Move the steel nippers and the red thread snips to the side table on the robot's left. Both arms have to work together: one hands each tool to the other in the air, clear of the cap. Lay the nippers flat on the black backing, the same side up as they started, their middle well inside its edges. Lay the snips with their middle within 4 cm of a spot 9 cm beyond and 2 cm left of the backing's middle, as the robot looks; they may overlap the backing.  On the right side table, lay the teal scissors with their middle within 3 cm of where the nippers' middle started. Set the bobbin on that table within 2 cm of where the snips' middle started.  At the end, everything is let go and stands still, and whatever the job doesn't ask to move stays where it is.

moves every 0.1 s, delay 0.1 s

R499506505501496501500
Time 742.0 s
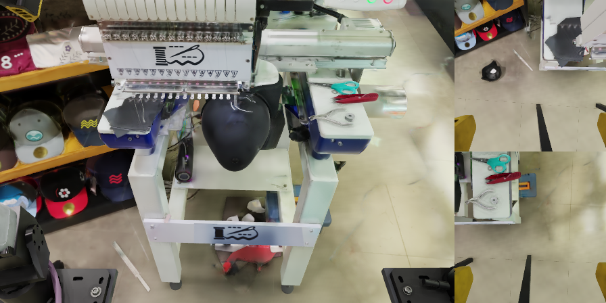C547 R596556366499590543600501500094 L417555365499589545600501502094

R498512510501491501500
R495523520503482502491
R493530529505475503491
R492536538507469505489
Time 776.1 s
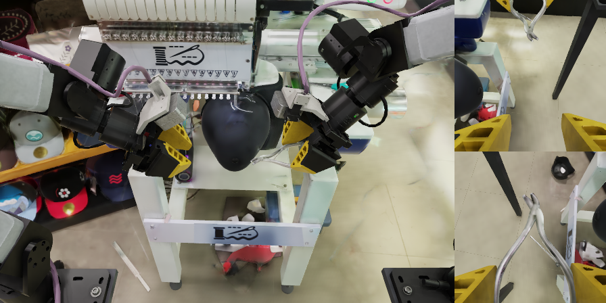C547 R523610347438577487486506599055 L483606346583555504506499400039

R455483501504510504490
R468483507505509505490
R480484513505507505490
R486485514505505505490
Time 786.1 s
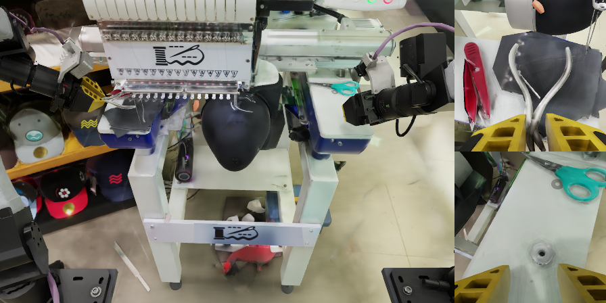C547 R567620393471569567592502538036 L429620401580557519520505402014

R502496512504503500500 L503501494494499496490
R502496510503503500500 L503500495495499496490
R501495507503502500500 L502499497497499497490
R501496504 L501498499
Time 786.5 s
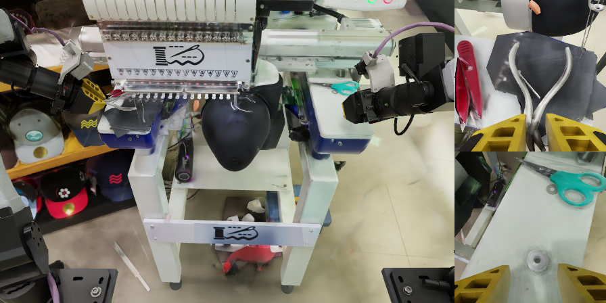C547 R568619395472567569593501536036 L429620400581556517521500402014

hold
hold
hold
hold
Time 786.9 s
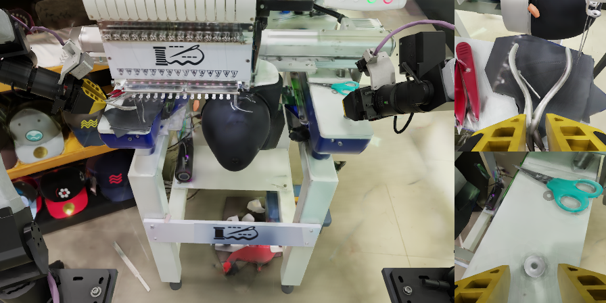C547 R568619396473566570594501535036 L430620400582555517521499402014

hold
R498509504 L505501501500499500490
R497517509 L511503502500497500490
R497520510 L517504502501496500490
R499516508 L519503503502496501490
R500509506 L518497508505498502490
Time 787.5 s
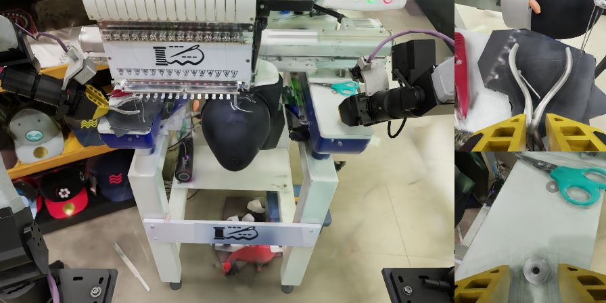C547 R567625398473568568593502536036 L432624398582554517525493403014

R500507505 L513493511507498503490
R500509503 L507495510507499502490
R500512501 L504498506506499502490
R500509499 L503496506506500502490
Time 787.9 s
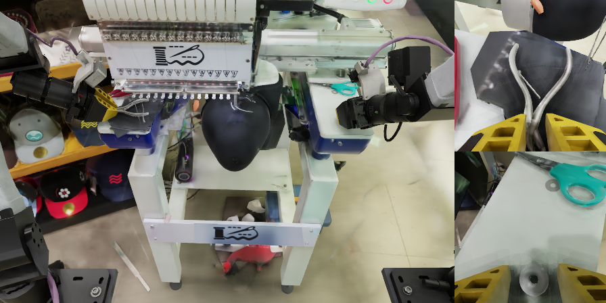C547 R567627400473566570593501536036 L435626399581555520528494404014

R500506497 L504495503505501501490
R501507495 L504493503505501501490
R501507494 L504493502504501501490
R500507494 L504494502504501501490
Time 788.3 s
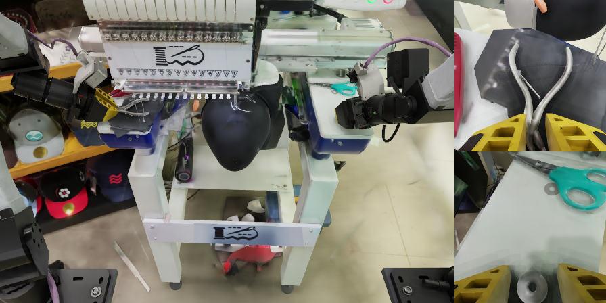C547 R567628401473565571593500536036 L435626400581555521528495404014

R501507494 L504494502504502502490
R501507494498500499464 L504493502504502502517
R500506494497500499464 L503493502503501502517
R501506494497500499481 L501495501502501501514
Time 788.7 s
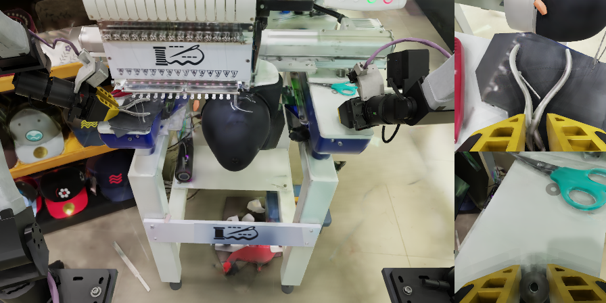C547 R567628401472564571593501536019 L436625400581555521527497404022

R501506494497500499481
R501506495497500500481 L499502499
R501506495497500500490 L499503499
R501506495497500499490 L499503499
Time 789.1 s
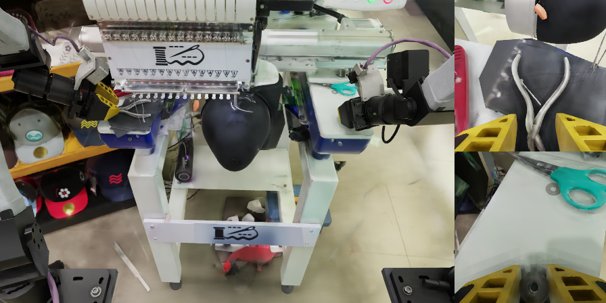C547 R567628401472564572593500536019 L436624401581555522527499404029

R501506495497500499490 L499503499
R501495495497500500490 L495494498
R501484495497500500490 L491485497
R501472495 L483478495
R500460499 L474472492
R505454516504499500490 L464472481500493501500
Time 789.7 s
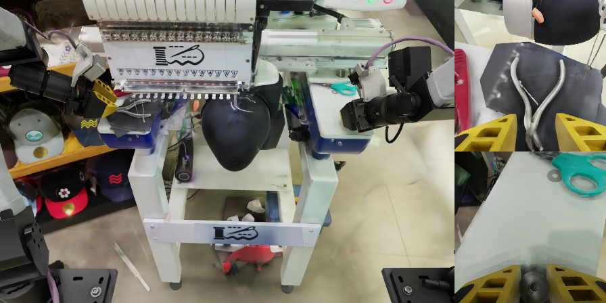C547 R567627396473570567594502535019 L434621400581554521526498403029

R509451533507499500490 L461472470500488501500
R513467545507499501490 L463476463500485501500
R517484548507499501490 L466480465500485501500
R514499540505498501490 L474488475499488501500
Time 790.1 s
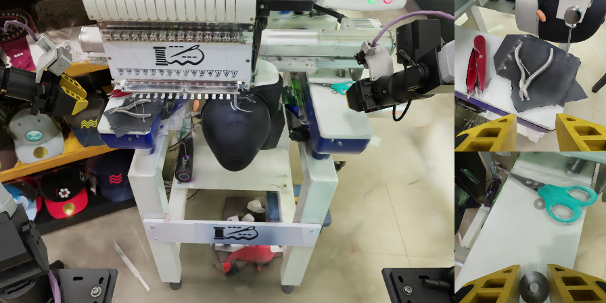C547 R570619403474570567594502534019 L422612391578554532539499408029

R509503531505497501490 L481493484499491501500
R502489524508496501490 L490497493499495501500
R499478523511496501490 L495500496
R499473523512497501490 L496501498
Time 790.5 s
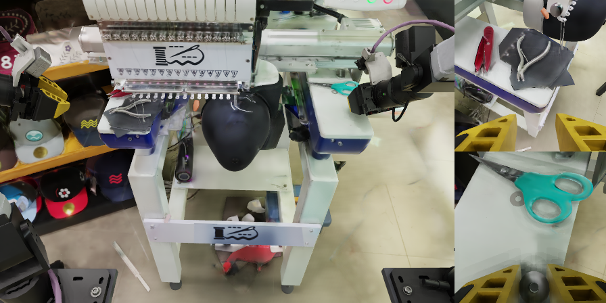C547 R574627407475574563594504534019 L417609386575554538546499411029

R499473523512498501490 L497501498
R499473523512498501490 L497501498
R500473522512498501490 L497501498
R500476520511498501490 L496500499
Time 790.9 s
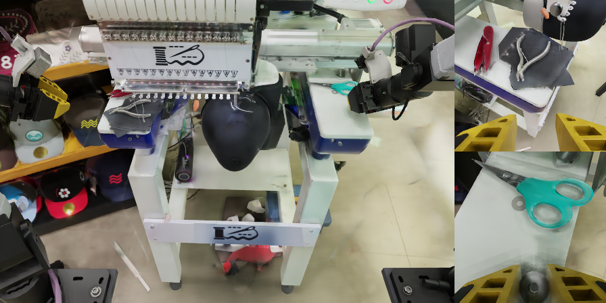C547 R573625409474572564594503535019 L417609386575554538546499411029

R500483513508499500490 L497500500
R500490507504499500490 L498500500
R499495502
R500497501
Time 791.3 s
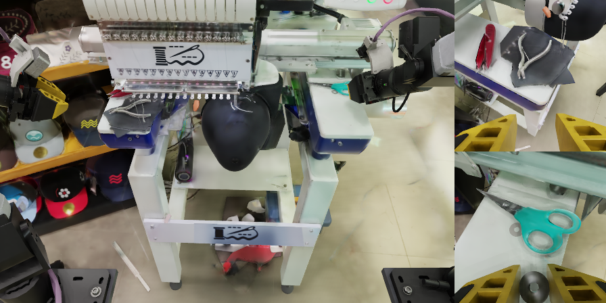C547 R573621413472567569593501536019 L416609386574555539548498412029

R500498500
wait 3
R500506500
R499513501
R498517501
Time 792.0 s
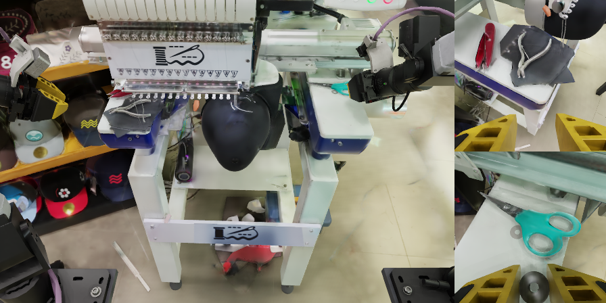C547 R573620413472566570593501537019 L416609386574555539548498412029

R498522500
R498526498
R498526497
R498522495
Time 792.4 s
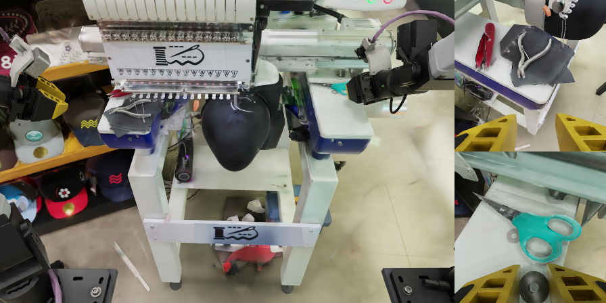C547 R573623415472565571593500537019 L416609386574555539548498412029

R498518494
R498516493497500500519
R498516492497501500519
R498517492496501500517
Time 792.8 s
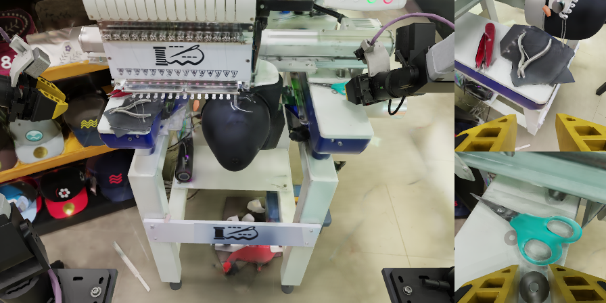C547 R573623416472564572593500537028 L416609386574555539548498412029

R498518491496501500500
R500516493496501500500
R500511495497501500500
R500504498
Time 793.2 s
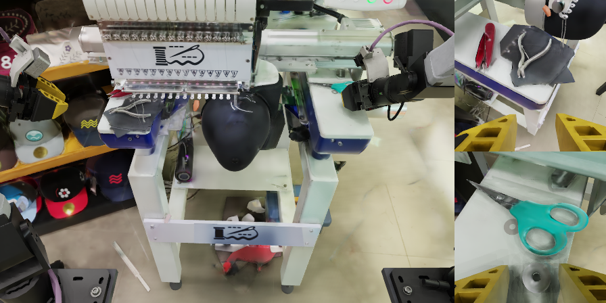C547 R573627414472566570593501536037 L416609386574555539548498412029

R500488499
R500475498
R502461496500502500505
R503448495502503501505
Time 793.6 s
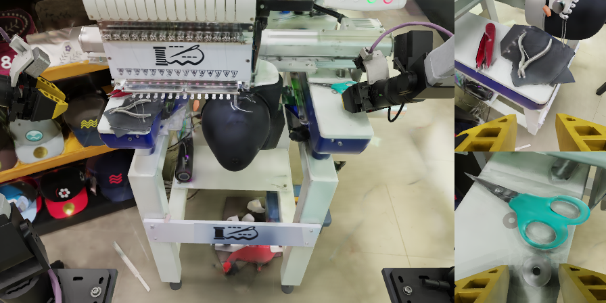C547 R574627413473567569593501536039 L416609386574555539548499412029

R502457508505510501521
R500473519506517502519
R499497524504518502510
R500509525505518502500
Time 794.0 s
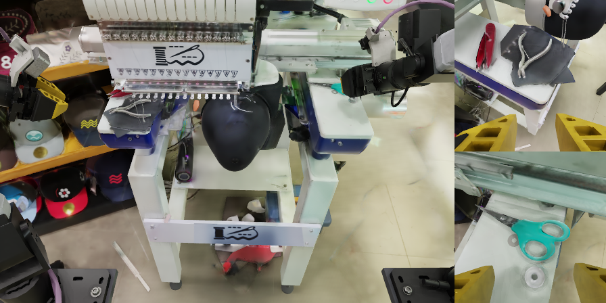C547 R573616414479564574596500528060 L416609386574555539548499412029

R505507520504514501500
R507497515505510501500
R505485513506506501500
R503483512506503501500
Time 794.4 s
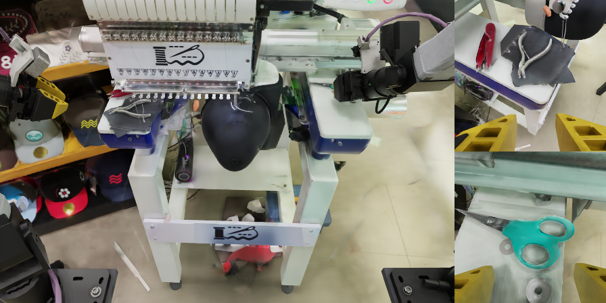C547 R573622417487565575599501517060 L416609386574555539548499412029

R502486510505502501500
R501487509504501500500
R501488508504501500500
R501491505
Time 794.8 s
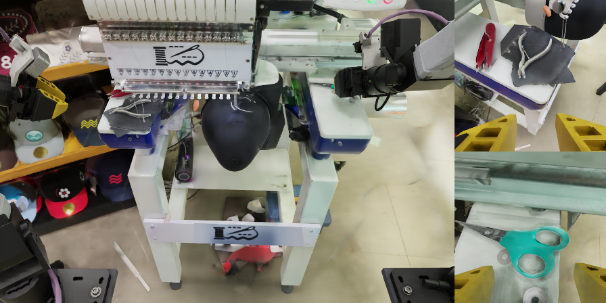C547 R573620419488562577599501515060 L416609386574555539548499412029

R500495502
R500497501
R500497500
R500497500
R500497500
R500497500
R500498500
R500498500
R500498500
R500498500
hold
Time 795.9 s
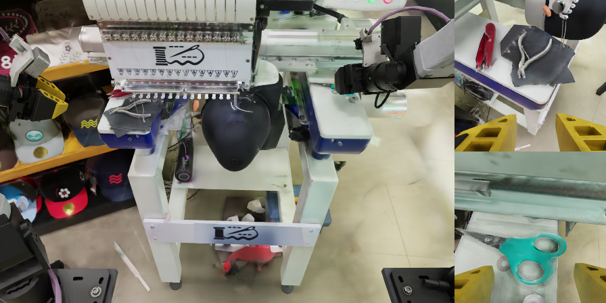C547 R573619420488561578599500514060 L416609386574555539548498412029

hold
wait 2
R499509504
R498517507
R498522509
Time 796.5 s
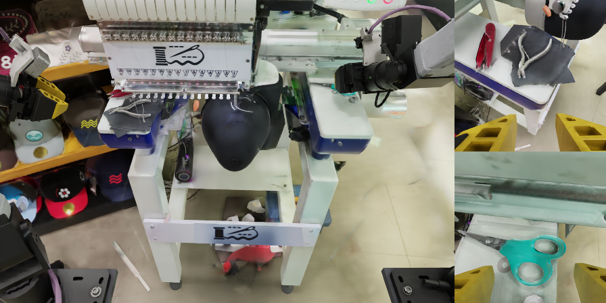C547 R573618420488560579599500514060 L416609386574555539548498412029

R498530508
R498530505497499500500
R498526504
R498518503
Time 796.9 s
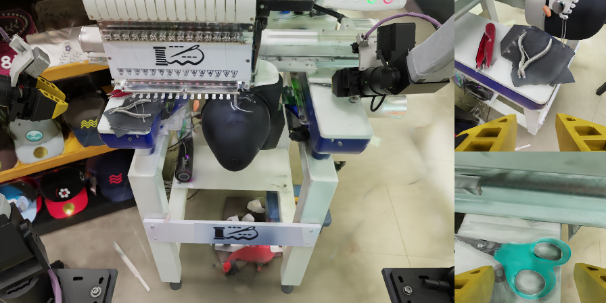C547 R573623423488560579599500514060 L416609386574555539548498412029

R498514502
R498513500
R498514500
R498515499497500500500
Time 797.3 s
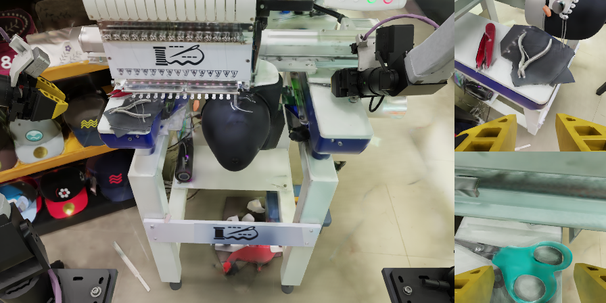C547 R573624424488559580599500514060 L416609386574555539548498412029

R498516499497500500500
R498514497497499500500
R499509498
R499503499
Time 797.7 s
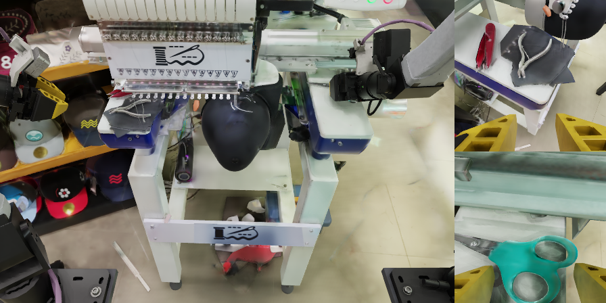C547 R573627423488561579599500515060 L416609386574555539548498412029

hold
hold
R500502500499500500492
R500502500499500500492
R500502500500500500491
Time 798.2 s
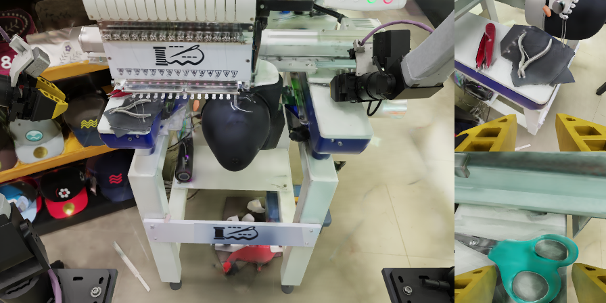C547 R573627423488561578599500515055 L416609386574555539548498412029

R500501500500500500495
R500501500500500500494
R500502500
R500502500500500500494
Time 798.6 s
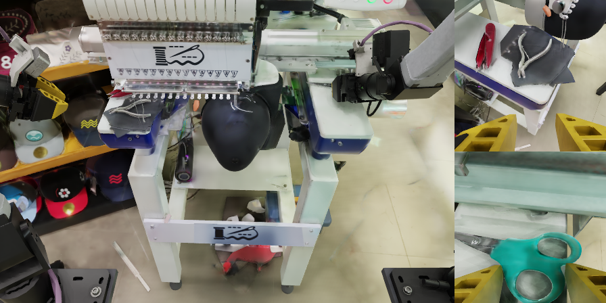C547 R573628423488561578599500515046 L416609386574555539548498412030

R500502500500500500495
R500501501500500500493
R500501500500500500493
R500501500500500500460
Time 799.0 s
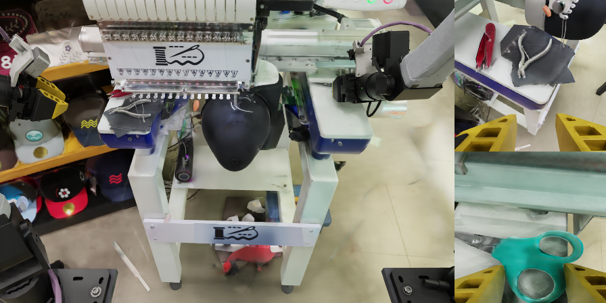C547 R573628424488561579599500515044 L416609386574555539548498412030

R500501500499500500460
R500501500499500500460
hold
hold
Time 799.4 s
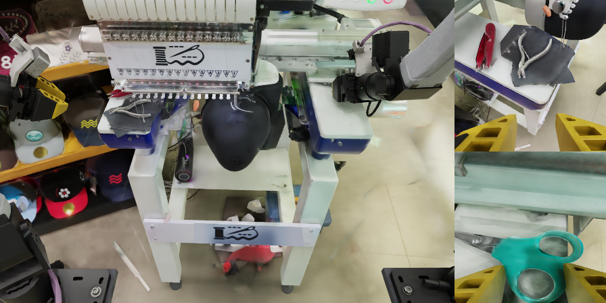C547 R573628424488561579599500515043 L416609386574555539548498412030

hold
hold
hold
hold
hold
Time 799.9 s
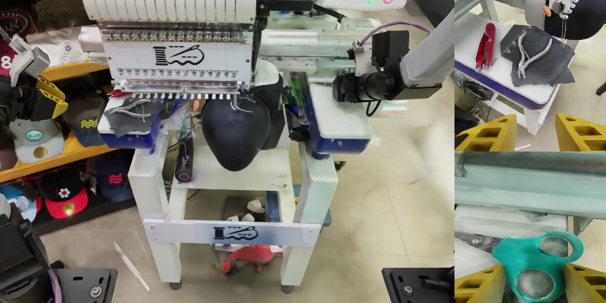C547 R573628424488561578599500515043 L416609386574555539548498412030

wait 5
R500491490
R501482482
R501471473
R500460470
R495457469504506500490
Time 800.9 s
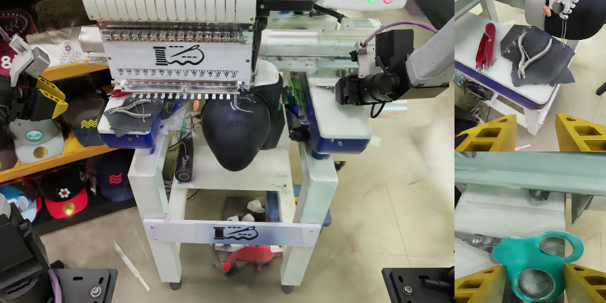C547 R573625418488564576599501515043 L416609386574555539548498412030

R490463466504512500490
R484479456503522500490
R484491450502532500490
R488501448502537500490
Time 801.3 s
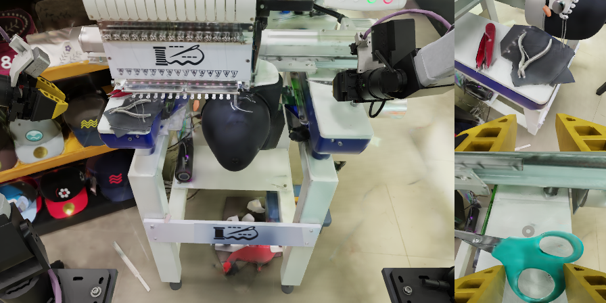C547 R566616406495563577600500507043 L416609386574555539548498412030

R495504452504540500490
R506505462505537500490
R512504471506533499490
R517501483506524499490
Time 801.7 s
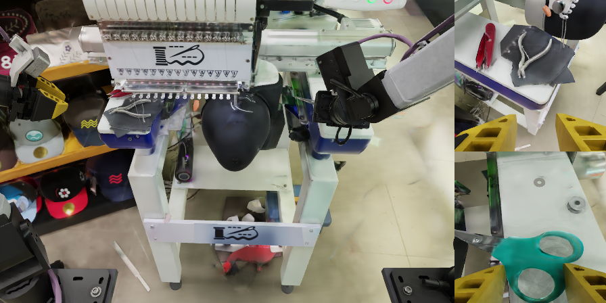C547 R556620391515564575598499481043 L416609386574555539548498412030

R518500491505517499490
R516497497504511499490
R512496498504507499490
R510497499503505498490
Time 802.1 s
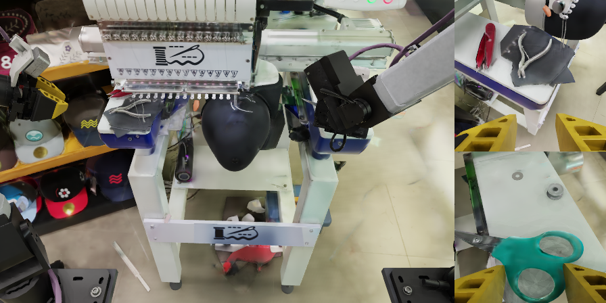C547 R559621388525563573595499468043 L416609386574555539548498412030

R509497499503505498490
R507497499503504499490
R505498500502502499490
R503498500
